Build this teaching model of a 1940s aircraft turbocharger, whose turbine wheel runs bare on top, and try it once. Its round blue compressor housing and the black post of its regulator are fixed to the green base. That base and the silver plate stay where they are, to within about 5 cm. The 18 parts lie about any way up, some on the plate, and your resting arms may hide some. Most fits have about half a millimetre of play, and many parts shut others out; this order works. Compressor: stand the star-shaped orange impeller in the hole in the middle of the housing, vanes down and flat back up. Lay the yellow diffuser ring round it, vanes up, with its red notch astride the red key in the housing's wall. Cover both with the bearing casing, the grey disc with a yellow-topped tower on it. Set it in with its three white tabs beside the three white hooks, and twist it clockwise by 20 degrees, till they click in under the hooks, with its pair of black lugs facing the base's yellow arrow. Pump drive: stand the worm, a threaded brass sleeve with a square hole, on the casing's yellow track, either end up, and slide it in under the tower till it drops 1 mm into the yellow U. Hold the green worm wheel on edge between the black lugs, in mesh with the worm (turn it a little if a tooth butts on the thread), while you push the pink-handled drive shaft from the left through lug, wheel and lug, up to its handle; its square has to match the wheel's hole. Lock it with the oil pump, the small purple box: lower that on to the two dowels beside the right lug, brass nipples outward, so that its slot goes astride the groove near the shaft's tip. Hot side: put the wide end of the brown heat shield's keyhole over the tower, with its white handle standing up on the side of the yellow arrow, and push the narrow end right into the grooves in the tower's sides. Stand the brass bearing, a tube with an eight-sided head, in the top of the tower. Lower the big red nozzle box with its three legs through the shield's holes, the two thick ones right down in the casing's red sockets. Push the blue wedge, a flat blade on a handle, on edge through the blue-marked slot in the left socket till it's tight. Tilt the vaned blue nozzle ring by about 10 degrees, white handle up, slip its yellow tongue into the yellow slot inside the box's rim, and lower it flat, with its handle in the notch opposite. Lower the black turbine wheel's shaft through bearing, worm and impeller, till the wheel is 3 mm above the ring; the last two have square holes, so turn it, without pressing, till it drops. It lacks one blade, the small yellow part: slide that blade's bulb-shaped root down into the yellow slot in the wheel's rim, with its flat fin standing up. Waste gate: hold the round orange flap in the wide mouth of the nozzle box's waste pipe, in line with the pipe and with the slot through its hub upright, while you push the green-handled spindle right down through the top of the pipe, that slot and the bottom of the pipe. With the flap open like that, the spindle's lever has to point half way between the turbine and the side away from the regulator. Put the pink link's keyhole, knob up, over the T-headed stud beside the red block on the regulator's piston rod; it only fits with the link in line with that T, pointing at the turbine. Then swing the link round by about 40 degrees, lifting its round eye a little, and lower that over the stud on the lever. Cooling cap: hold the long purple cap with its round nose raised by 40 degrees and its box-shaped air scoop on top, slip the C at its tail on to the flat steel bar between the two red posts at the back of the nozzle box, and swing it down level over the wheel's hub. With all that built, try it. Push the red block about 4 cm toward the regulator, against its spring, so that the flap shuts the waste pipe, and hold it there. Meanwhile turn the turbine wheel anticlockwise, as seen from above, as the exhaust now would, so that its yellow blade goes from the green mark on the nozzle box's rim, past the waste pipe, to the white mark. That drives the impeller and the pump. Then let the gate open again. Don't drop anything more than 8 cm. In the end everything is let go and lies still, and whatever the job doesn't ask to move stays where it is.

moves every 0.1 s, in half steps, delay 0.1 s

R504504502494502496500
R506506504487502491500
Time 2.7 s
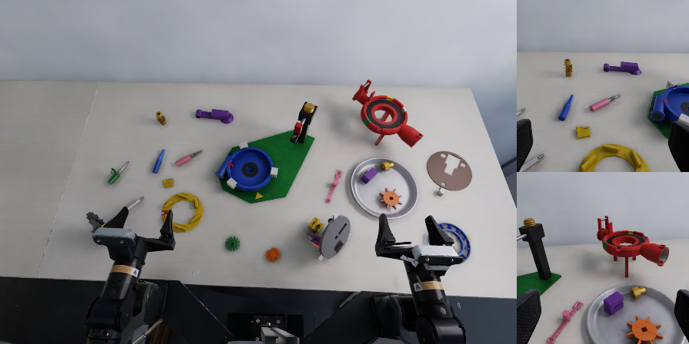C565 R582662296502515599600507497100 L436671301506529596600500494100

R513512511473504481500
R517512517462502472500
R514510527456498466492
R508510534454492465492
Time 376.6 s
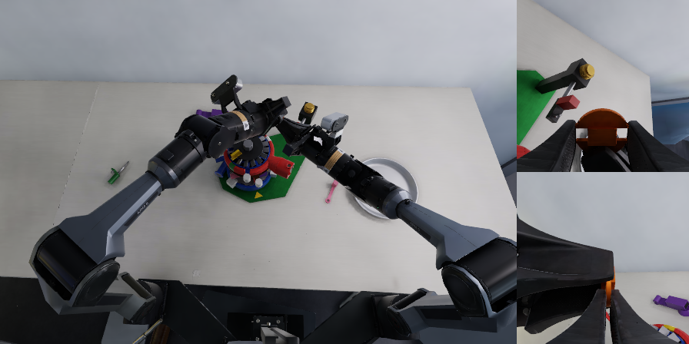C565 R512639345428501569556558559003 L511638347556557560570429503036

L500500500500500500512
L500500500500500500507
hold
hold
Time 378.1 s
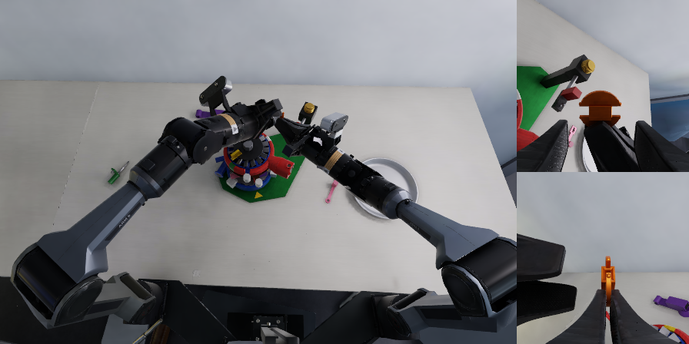C565 R512639344427500569556557559003 L506633341556557559570429502047

L492498492
L494500494
L494500494
L494500494
L494500492
L496500494
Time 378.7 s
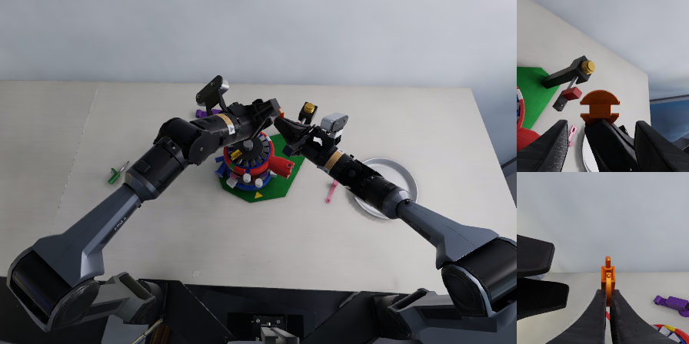C565 R512639344427500569556557559003 L505632341556558560570429503047

L496500496
hold
hold
hold
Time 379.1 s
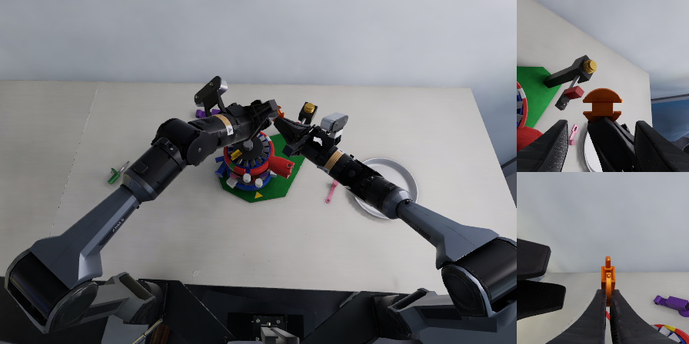C565 R512639344427500569556558559003 L505632340556558560571429502047

hold
R505516488505496490498 L487508491500496500500
R513532475509494477498 L473516483500492504500
R529568450516486459498 L442536465503484510500
R546594427523480443498 L417550451507480514500
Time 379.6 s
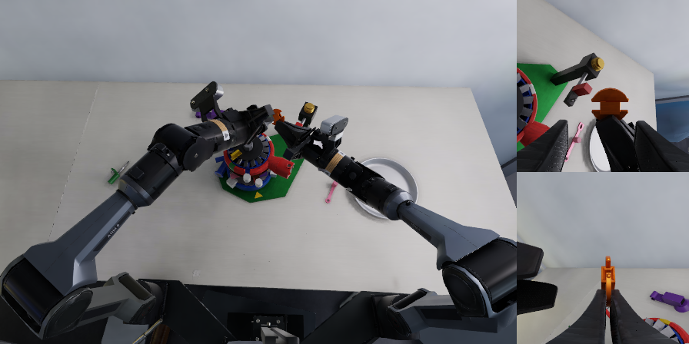C565 R513643341426505567559551562003 L500636337552560561573432506047

R557612409522474437498 L402566435509482518500
R562618398520472435498 L398572428511484519500
R562616388517470439498 L402574427511488519500
R559612382513468445498 L408576431513492517500
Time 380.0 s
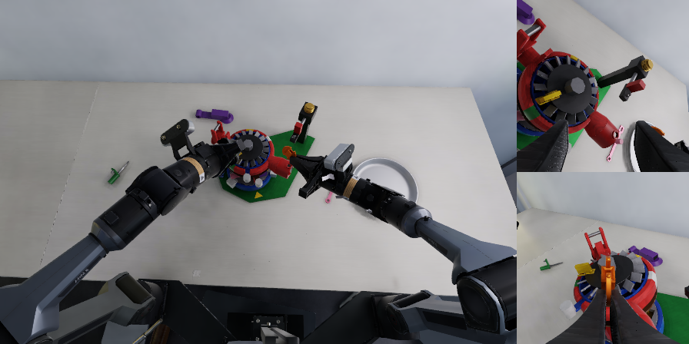C565 R522660328422524558563526573003 L483647326539563567579439511047

R552600399511468451498 L435560448511498513500
R546590419510468457498 L458546460507502512500
R531568484508474467498 L485520479504504506500
R520554541507480476498 L499506490504504502500
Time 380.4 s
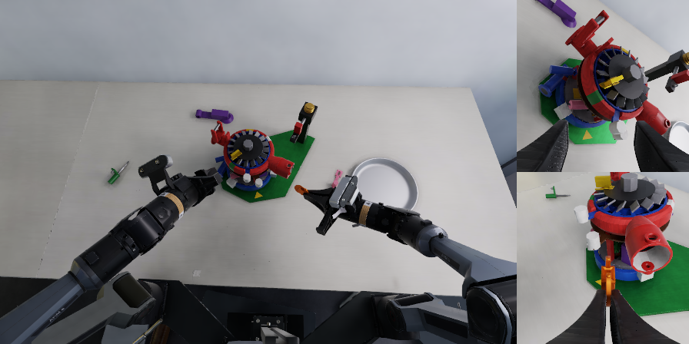C565 R531678313422543545552505585003 L471658317531564571584446512047

R508544578505488484498 L506500496
R501534592505492488498 L508498500
R494520568504496494498 L508496500
R492512544 L508496500
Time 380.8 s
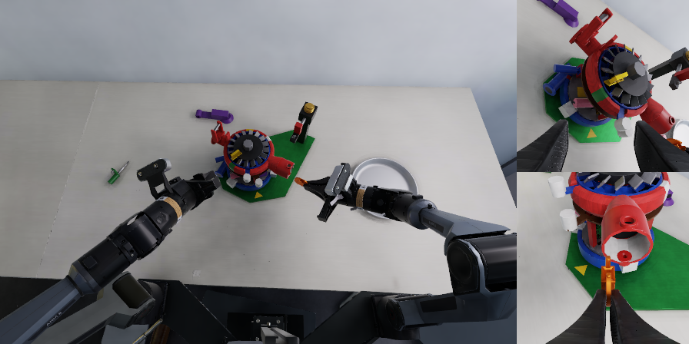C565 R531683326422547542547500588003 L470658316531563571584447511047

R497508518 L508498500
R500508508 L506498502
R502506504 L504498500
R502506504
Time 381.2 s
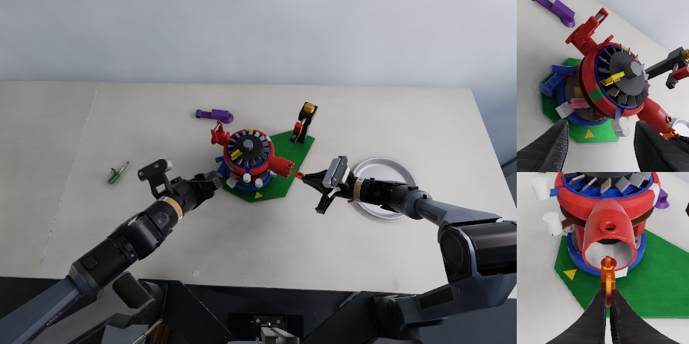C565 R530684328422547542547500588003 L471658316532562571584446510047

R502506502
R502506502
R502506502
R500504502
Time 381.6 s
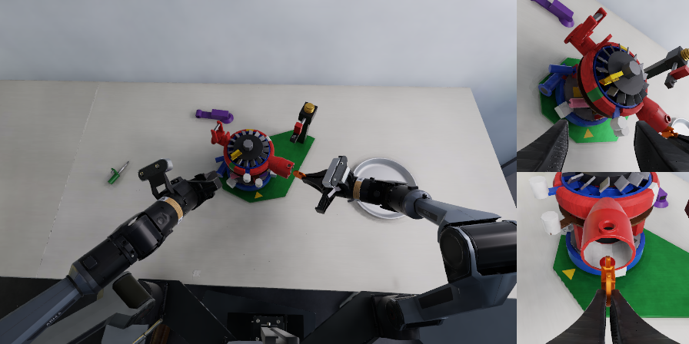C565 R530684329423547542548499588003 L471658316532562571584446509047

R500502500
hold
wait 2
R494500504
R489500511502502500498
